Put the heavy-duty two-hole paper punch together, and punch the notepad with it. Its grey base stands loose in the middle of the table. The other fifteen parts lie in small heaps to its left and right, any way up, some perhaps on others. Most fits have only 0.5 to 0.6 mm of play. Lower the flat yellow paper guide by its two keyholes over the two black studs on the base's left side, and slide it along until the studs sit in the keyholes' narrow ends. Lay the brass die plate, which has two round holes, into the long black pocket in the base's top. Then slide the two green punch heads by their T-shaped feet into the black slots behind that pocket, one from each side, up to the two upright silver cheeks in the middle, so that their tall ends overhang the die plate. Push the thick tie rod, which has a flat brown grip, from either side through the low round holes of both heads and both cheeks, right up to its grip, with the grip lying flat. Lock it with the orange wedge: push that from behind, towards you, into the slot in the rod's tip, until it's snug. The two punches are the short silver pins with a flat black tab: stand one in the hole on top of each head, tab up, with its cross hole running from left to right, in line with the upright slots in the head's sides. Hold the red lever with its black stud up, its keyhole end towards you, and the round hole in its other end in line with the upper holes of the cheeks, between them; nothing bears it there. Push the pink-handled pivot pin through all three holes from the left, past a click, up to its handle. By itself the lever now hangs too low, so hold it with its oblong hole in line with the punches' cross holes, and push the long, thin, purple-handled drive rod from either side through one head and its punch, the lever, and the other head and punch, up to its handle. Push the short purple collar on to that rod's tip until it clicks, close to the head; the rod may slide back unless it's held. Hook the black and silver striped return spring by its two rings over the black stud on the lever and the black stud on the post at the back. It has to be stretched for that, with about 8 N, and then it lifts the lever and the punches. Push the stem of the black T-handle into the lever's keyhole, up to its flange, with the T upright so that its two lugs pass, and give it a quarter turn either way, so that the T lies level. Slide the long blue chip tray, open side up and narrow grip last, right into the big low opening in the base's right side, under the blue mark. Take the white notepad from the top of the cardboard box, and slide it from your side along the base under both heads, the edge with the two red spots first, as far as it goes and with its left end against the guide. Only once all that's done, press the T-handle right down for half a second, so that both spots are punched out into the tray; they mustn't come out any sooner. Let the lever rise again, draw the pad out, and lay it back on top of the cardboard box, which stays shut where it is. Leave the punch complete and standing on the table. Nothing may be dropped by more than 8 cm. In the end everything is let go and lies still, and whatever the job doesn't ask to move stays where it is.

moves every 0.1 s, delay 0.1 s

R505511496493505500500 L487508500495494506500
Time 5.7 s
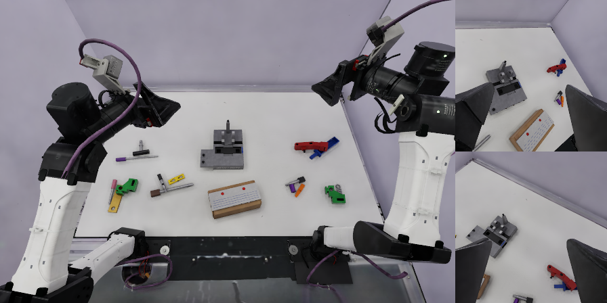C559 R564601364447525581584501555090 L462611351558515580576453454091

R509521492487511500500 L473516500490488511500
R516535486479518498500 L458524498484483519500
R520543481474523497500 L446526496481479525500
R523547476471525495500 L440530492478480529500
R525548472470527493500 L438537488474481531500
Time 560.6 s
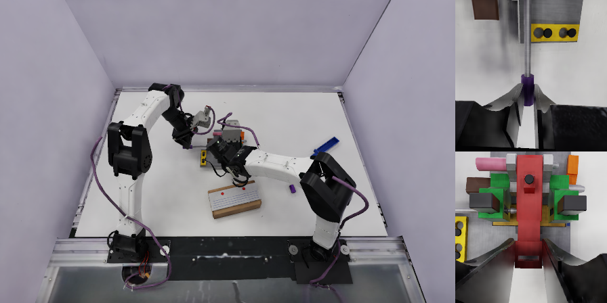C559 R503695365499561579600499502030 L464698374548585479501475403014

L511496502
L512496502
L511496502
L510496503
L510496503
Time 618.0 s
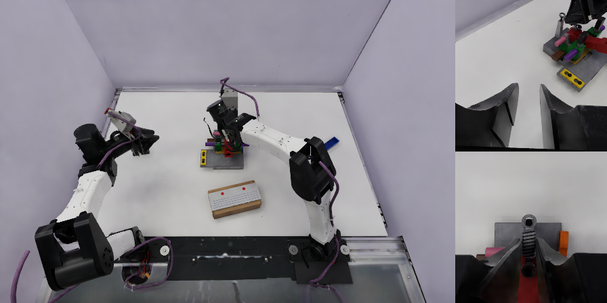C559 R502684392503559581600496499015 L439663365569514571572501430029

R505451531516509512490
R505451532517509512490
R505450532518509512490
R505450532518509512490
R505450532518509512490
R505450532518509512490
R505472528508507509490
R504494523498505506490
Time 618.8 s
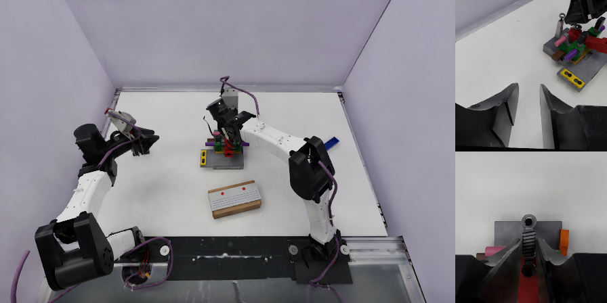C559 R502685392503561579600497499015 L439663365569514571572501430029

R505478530501506508490
R505462535507508510490
R505460533510509510490
R505460533513510510490
R505459533515510510490
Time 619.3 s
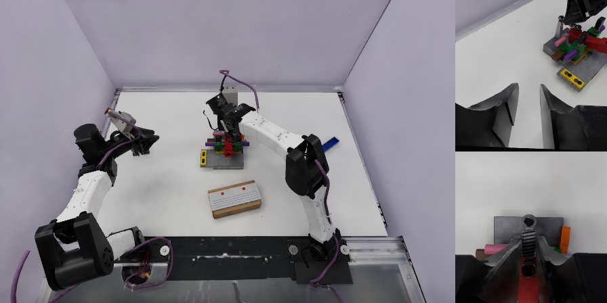C559 R502686393502569572600496501015 L439663365569514571572501430029

R505459533516510510490
R505458534517509510490
R505458534517509510490
R505458534517509510490
R505458534517509510490
R506469531511508509490
R507477528507508508490
R507483527503507507490
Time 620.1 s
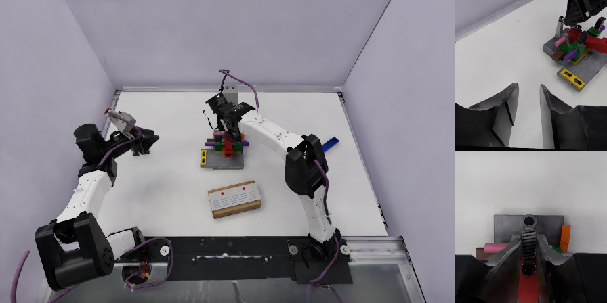C559 R502686392502571571600497501015 L439663365569514571572501430029

R507486526503507506490
R507476533507509506490
R508466540512510508490
R508466540513511507490
R508466539515510508490
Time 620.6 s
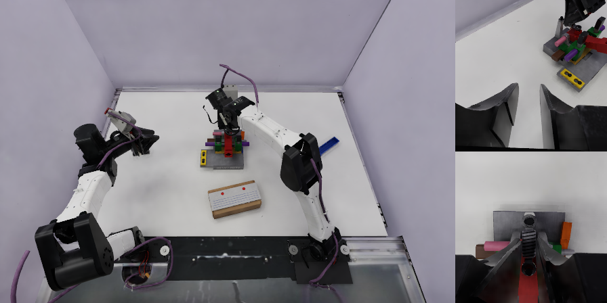C559 R502687393502576565600497501015 L439663365569514571572501430029

R507466538516510508490
R507466537516510508490
R507466537516510508490
R507466537516510508490
R507466537517510508490
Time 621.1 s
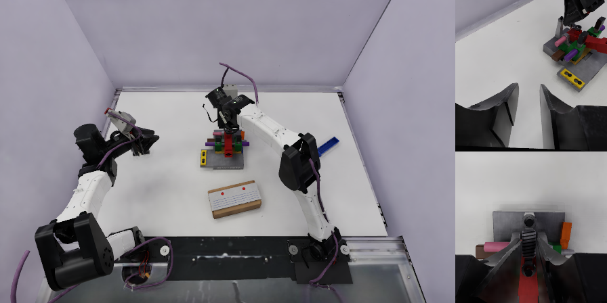C559 R502687393502577564600496501015 L439663365569514571572501430029

R507466537517510508490
R507469534515509508490
R508472531514509507490
R506475527513507507490
R504478523511506507490
R503481520510505506490
R503484516508505506490
R502487513507504505490
R502489510506503505490
R502492508505502504490
R501494506504502504490
R501495506503502503490
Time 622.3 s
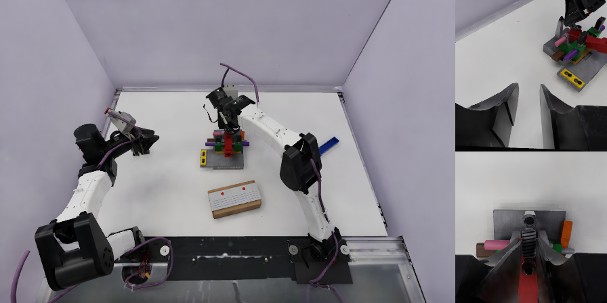C559 R502687392501577564600497502015 L439663365569514571572501430029

R501497504502502503490
R500499502501501502490
R500501500
hold
hold
hold
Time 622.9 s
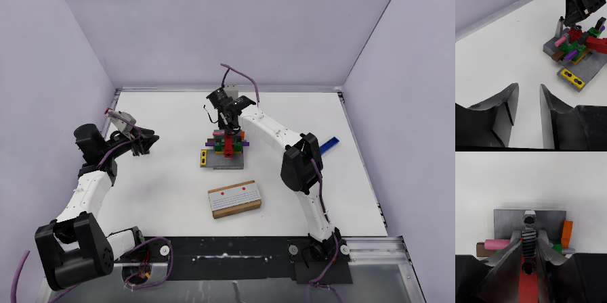C559 R502687392500577564600498502015 L439663365569514571572501430029

hold
hold
R499499499500500500514
R498498497500499499512
R498498498500499499511
R498498497
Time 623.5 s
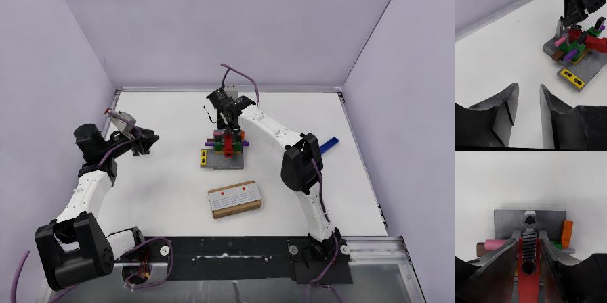C559 R502687392500577564600498502026 L439663365569514571572501430029

R500495496
R502492494498500498500
R501485495499500499500
R500477495500500500500
R500480495
R501487494
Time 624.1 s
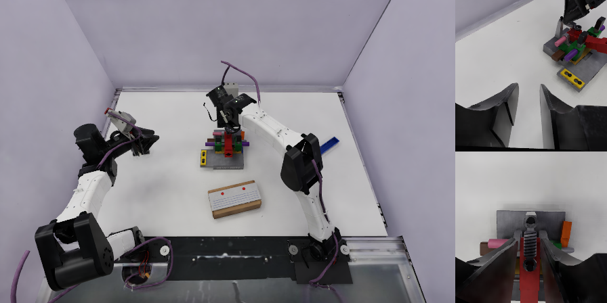C559 R502684393500576565600499502027 L439663365569514571572501430029

R502493493
R502494493
R501493494
R501493495
R501493496
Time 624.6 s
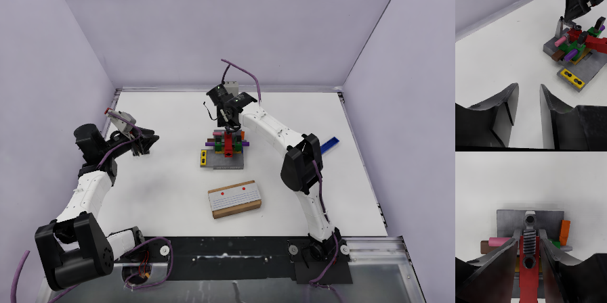C559 R502683392500577564600498502027 L439663365569514571572501430029

R502494497
R501497498
R501498499
R500498500
R500497500
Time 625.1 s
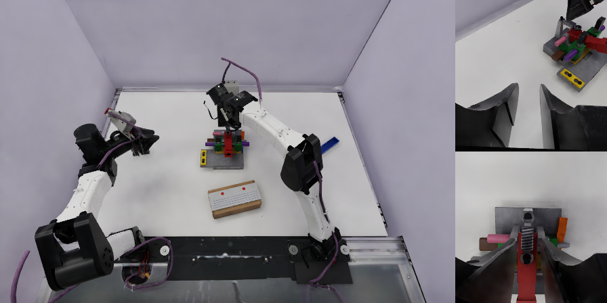C559 R503682391501577563600497502027 L439663365569514571572501430029

R499497500
R499497500
R499497500
R499497500
R500498500
R500497501
R500498501
R500498500
R499498500
R500498501
R500498501
R500498501
R500498501
R515488502502492510500 L486517506496485501540
R531479503504483520500 L471534511491469501540
R552469492508474526500 L458546511489456501540
R563451493516469531500 L450552508488449500517
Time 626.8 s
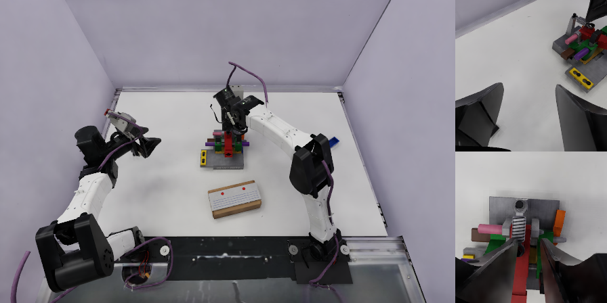C559 R509684387493579561600504507027 L435667366559518579580500440069

R561448486526464528500 L447554505489447501513
R552454477532459524500 L444556504490446501500
R547465469537457516500 L445551500494448501500
R546471465540457511500 L447546497497450502500
R546474463543461505500 L460531503502462503500
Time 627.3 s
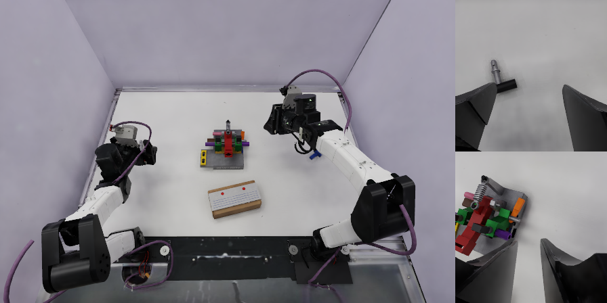C559 R543670378456555571590526536027 L421688366509533594600497492084

R545474462546463500500 L473515511507474504500
R534479469538471498500 L478510513507483503500
R525486476530477496500 L479514509504487502500
R508492486519482497500 L484510504503491501500
R497499491511485498500 L489505501503494501500
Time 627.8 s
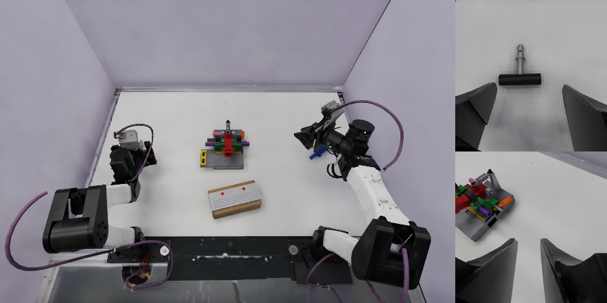C559 R564663367439524576579505562027 L414699369484535592599501516084

R492502494505488499500 L493499500503495500500
R494504496503491500500 L494497499503496500500
R496506496501492500500 L495501497502496500500
R497507497500493500500 L495501497501497500500
R497508497499495501500 L496502497
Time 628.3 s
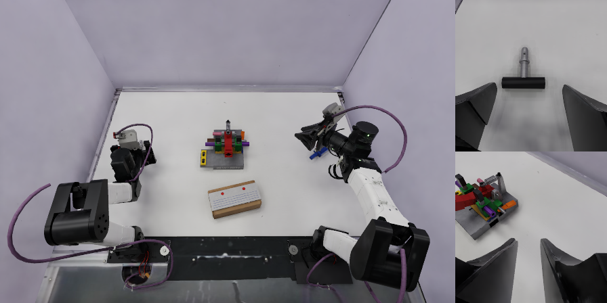C559 R563661366433519572573499568027 L412699369482532593598501519084

R498508499498496501500 L498504497
R499507500498498501500 L498504497
R500504500 L499504498
L499503499
hold
